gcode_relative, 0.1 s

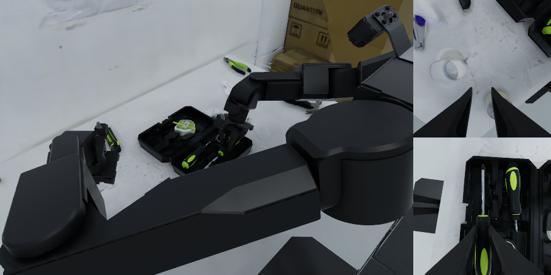R 393 -11 52, -6 47 -88, 99 12 0, 23. L 478 347 118, 18 -19 -96, -71 -70 0, 34. Camera -56 514 708, 53 -52 -67, -70 -71 0

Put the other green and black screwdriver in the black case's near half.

T1 G91 G1 X-0.4 Y0.1 Z-3.1 A0.0 B0.0 C0.0 S0.0
T2 G91 G1 X0.0 Y0.0 Z0.0 A0.0 B0.0 C0.0 S34.8
